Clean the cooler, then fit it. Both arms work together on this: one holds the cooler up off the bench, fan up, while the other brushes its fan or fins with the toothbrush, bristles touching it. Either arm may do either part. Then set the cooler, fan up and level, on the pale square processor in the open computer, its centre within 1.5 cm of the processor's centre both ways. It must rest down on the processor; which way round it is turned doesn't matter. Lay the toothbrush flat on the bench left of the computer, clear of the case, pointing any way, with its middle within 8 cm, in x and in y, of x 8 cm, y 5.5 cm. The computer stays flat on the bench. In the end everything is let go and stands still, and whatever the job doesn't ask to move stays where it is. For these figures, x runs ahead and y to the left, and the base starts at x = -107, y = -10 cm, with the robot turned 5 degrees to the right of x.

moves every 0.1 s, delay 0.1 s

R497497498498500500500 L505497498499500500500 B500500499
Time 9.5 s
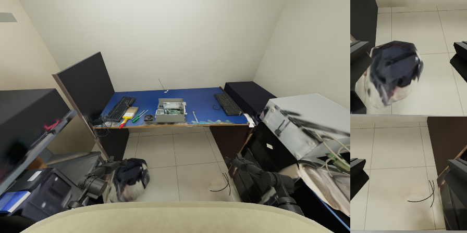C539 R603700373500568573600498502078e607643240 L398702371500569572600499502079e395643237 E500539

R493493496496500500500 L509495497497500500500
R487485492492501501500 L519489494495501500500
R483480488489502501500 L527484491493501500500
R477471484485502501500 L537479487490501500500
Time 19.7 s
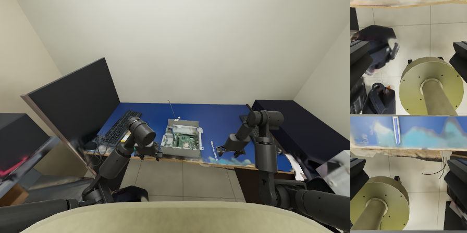C539 R576664353502599514600500492078e584623289 L462663349502598517599500490079e427620289 E500539

B519499504
B519500504
B519500504
B519500504
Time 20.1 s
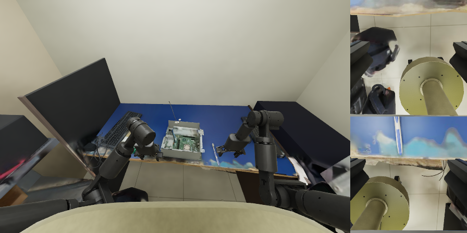C539 R578662352501599514600500493078e586622288 L463662346502598517600500491079e429619286 E500539

B519499504
B519499503
B519499503
B519499504
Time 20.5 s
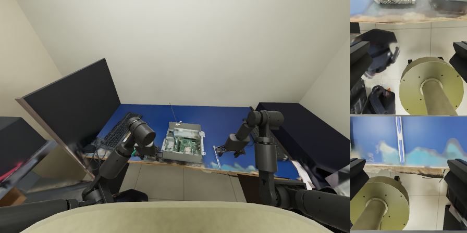C539 R577659354501599514600500493078e585619290 L463659349502598517600500490079e428616289 E500539

B518499504
B518499504
B518499504
B519499504
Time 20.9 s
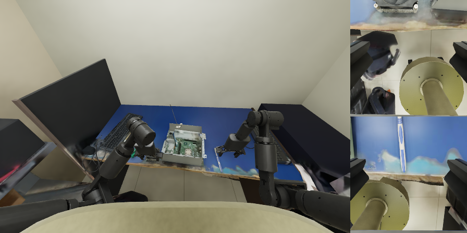C539 R576661353501599514600500492078e585621289 L462661348502598517600500490079e428618288 E500539

B519499504
B519500504
B519500504
B519500504
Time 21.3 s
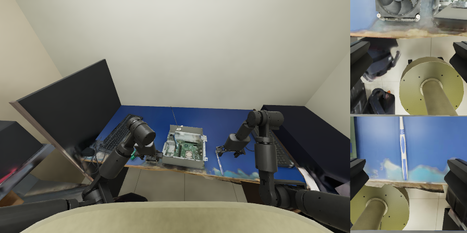C539 R578664355501599514600500493078e587624291 L464664349502598517600500491079e430621289 E500539

B519499504
B519499504
B519499504
B519499504
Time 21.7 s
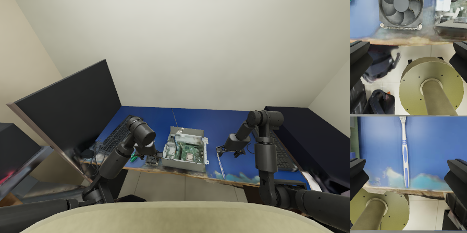C540 R580663352502599514600500491078e588623288 L466663348502598517599500489079e431620289 E500539

B519499503
B519499504
B519499504
B519499504
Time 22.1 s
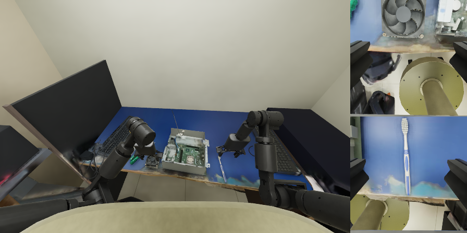C539 R579661353501599514600500493078e587621289 L465661348502598517600500491079e430618287 E500539

B514500503
B509500502
hold
hold
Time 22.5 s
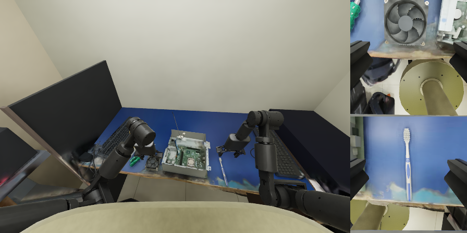C539 R577663353501599514600500493078e585623288 L463663348502598517600500490079e428619287 E500539

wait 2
R500504498499500500500 L500502503
R500508497 L500503506
R500516494497499500489 L499506513499501500495e484493515
R501523490495498500489 L498509518499501500495e479490520
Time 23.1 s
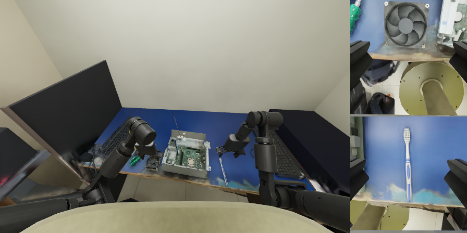C539 R577666352502599512600499493077e585624287 L463664350502599516600500490078e427618290 E500539

R501530487494498500480 L496512526499502500491
R500534486494498500489 L498515530498502500495
R500531487495498500486 L498515531499501500494
R500527488495499500493 L498515531499502500500e484478523
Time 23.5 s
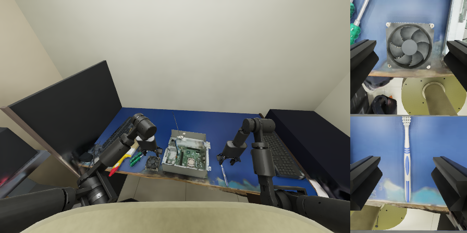C539 R577678347501600504600499496053e586626284 L462670362502599515599500488069e421612298 E500539

R500520492496499500493 L498513527499502500494e483477523
R500512495 L496509523
R500506498 L499506515499501500500
R500502499 L500504510
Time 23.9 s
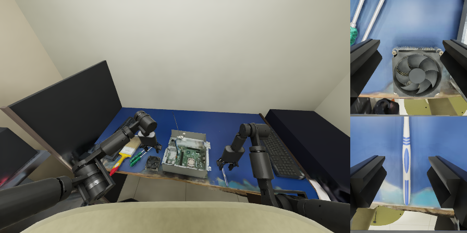C539 R577684344501600500600499497046e586628281 L460675371501599513599500486063e417605304 E500539

L500502505e493493506
Le492497504
hold
hold
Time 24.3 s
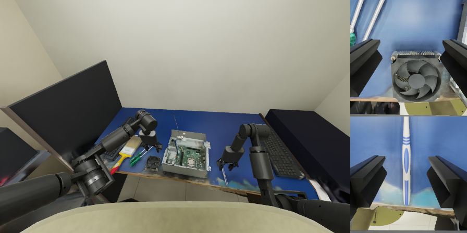C539 R577684344501600500600499497046e586628281 L461675372502599512599500485063e417602306 E500539

hold
R500502500 L501503500500500500494
R500504500 L501505500500500500494
R500508500500500501491 L501509501500500500486
R500510500500500500491 L501513501500500500492e493499503
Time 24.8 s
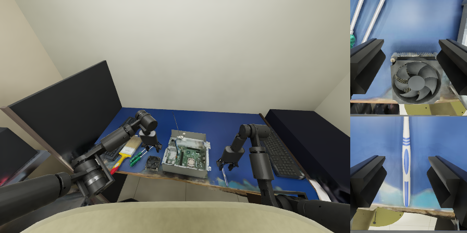C539 R577686344501600501600499497044e586628281 L461677372502599513599500486054e417602306 E500539

R500512499499499500491 L501516500500500500488e492499503
R500512499 L501517499500500500495
R499510500 L500514497500501500500
R500507500 L500510494500503500500
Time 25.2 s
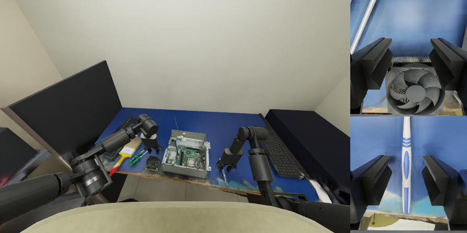C539 R577690344501600500600499498035e586629280 L462683372503599513599499485042e415602306 E500539

R500504500500500500492 L502506492499508500500
R500503500500500500492 L503504489498511500500e492498503
R500502500500500500481 L504502487497514501500e493495505
R500501499500500500488 L502501485496517502500
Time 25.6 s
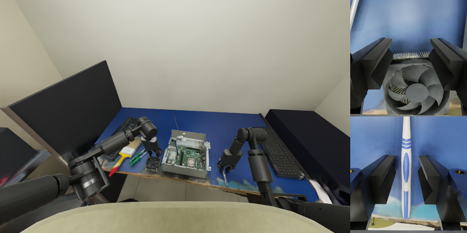C539 R577692344501600500600499498022e586629279 L463685368504599510595499469041e413603306 E500539

R500500500500500500484 L500501483495513502500
R500500500500500500495 L497501482495509502500
R500500500501500500491 L493501482495503502500
R500500500500500500492 L490501483495497502500
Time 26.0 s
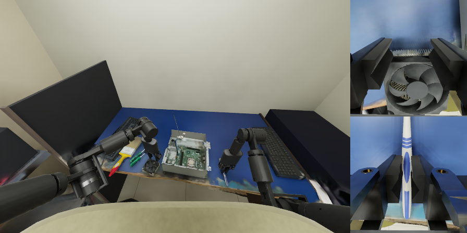C539 R577692344501600500600499498009e586629279 L463685362503600504590499457041e412603307 E500539

R500500500500500500492 L489501486497491501500
L488501488498487501500
R501497501 L489501491499487500500
R501495502 L491501493500487500500
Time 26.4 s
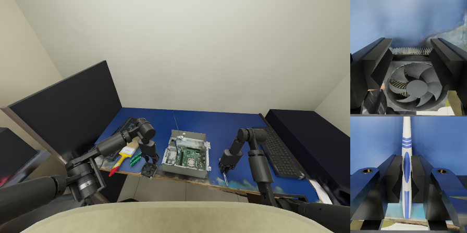C539 R577692344501600500600499498009e586629279 L458685356501600500595499469041e410605305 E500539

R506493511500497500492 L493499495500490500500
R511491519500494500492 L496496497499493500500
R518491531500492500492 L498489500499496500500
R523493539500490500492 L499483502
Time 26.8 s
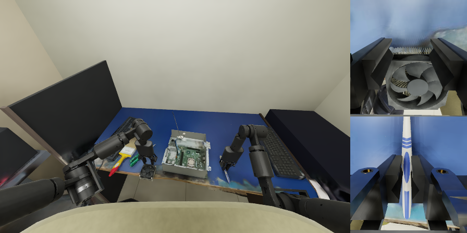C539 R581689351501600499600499507009e589625286 L455684354500600499599499483041e408607304 E500539

R524496541501490500492 L500479503
R522500539501490500492 L501478503
R516504529501492500492 L501484502
R512506520500495500492 L500490501
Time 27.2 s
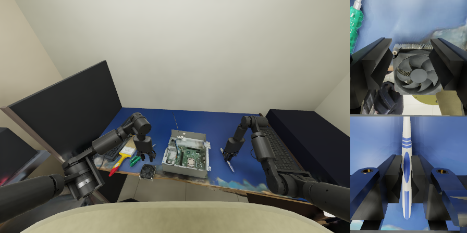C539 R589689365501600500598499520009e594617296 L454676356500600499599500484041e408604306 E500539

R506508510500498500505 L500495500
R502508504 Le495496503
R500505501500500500514 Le495496503
R500502501500500500506
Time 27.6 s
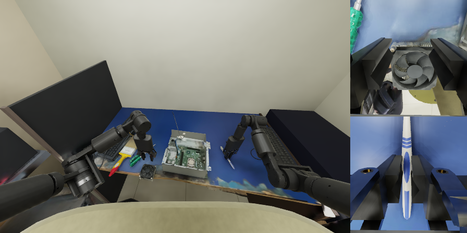C539 R591692369501600500597499523010e595614299 L456674355501600499599499483041e408603307 E500539

R501500500503500500518
R500500499505500501512
R500500496509500502517
R501499495514500503510
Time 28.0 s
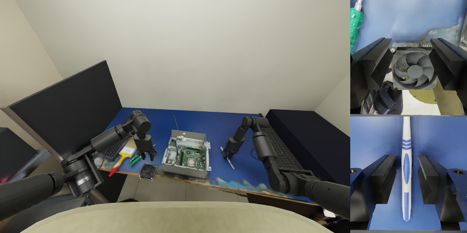C539 R591691369499600509597499523028e597620291 L456674355501600499599499483041e407602307 E500539

R502500491519500505508
R503499490523500506500
R503499488525500506500
R503500488525500506500
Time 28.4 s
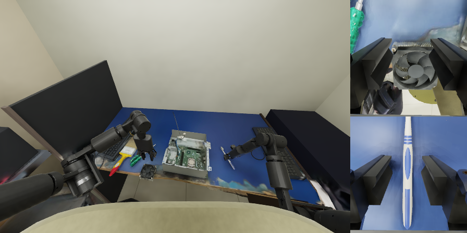C539 R592690366491591541597499523034e601635265 L456674355501600499599499483041e407602307 E500539

R503501487525500506500
R503501488525500506500
R502501488522500506500
R503501490519501505500
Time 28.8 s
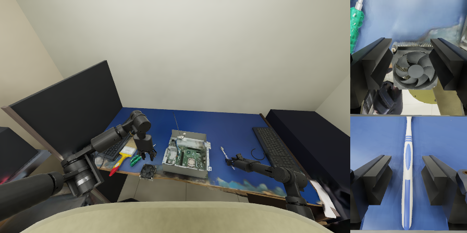C539 R592689363484572567597499523034e605642237 L456674355501600499599499483041e407602307 E500539

R502500493514501504500
R501501494509500503500
R500500497505500501500
hold
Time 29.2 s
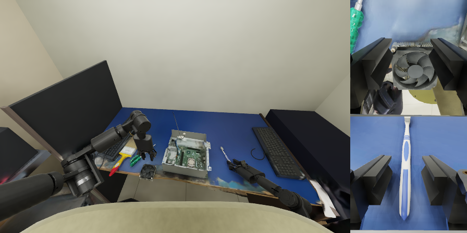C539 R594689360482558580597499523034e609640221 L456674355501600499599499483041e407602307 E500539

hold
hold
hold
L500500499502501500500
R500501499 L500501499504502500500
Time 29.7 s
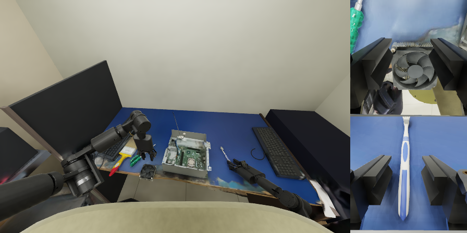C539 R594689360482557580597499523034e609640220 L456673355501600500599499483041e406604307 E500539

R499502499500501500496 L500502499508504500500
R498503498 L500501498511506500500
R498503498500501500484 L500502497514508500500
R499502498500501500487 L501502497517509499500
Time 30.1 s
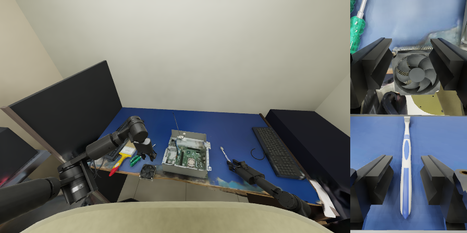C539 R593689360483557580598499522028e608640219 L456674355501599512597502476041e402609303 E500539

R500501499500501500482 L501503496518509499500e486537467
R500501500500500500492 L501503495518509499500e489539462
R500501500500500500487 L501503493517510500500
R500500500500500500492 L501500495518511501500
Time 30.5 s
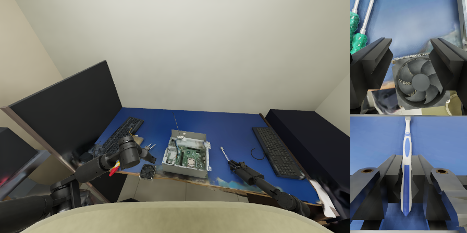C539 R593690359483557581598499521009e607640219 L457674354506593537593508465041e395622291 E500539

R500500500500500500492 L500499495518511504500e487525464
R500500500500500500492 L499499494518512506500e492527460
R500499500 L500498492517512506500
R500498500 L499497493518512508500
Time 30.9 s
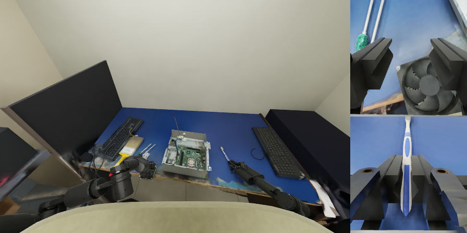C539 R593690359483557581598499521009e608640219 L456674353509578562583529452041e388632274 E500539

R500493501500498500492 L499496493518512508500e496525441
R500488502500495500492 L499497491518512508500
R500482505500489501492 L498497489518512509500
R499477507500485501492 L498497487517512511500e483506454
